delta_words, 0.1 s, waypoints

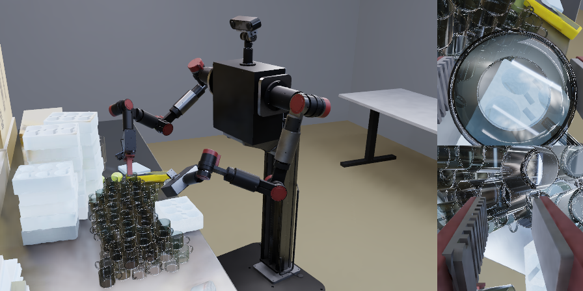R -357 706 1621, 9 79 -60, -28 60 75, 22. L -194 744 1594, -49 46 74, 67 -35 65, 54. Base. Camera 964, 0 34 94, 100 0 0

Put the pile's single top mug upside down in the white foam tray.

R left 2 down 5 near 2 tipaway 1 ccw 1 tipleft 2 close 1 L right 2 down 5 away 1 tipnear 3 cw 1 tipright 1 close 11 B500500501
